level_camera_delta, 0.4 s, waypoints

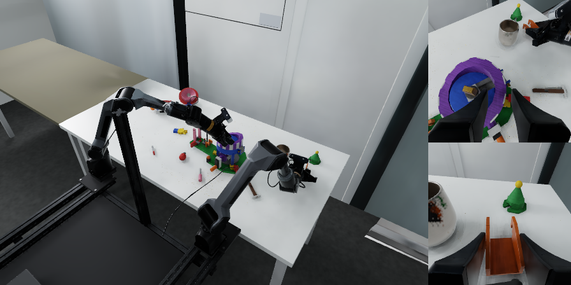R 403 916 933, 49 37 79, 85 -3 -52, 43. L 72 777 972, 67 71 22, 31 0 -95, 31. Camera 948, 0 63 77, 100 -1 0

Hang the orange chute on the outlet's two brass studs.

R477483450502471499486 L500500500500500500499
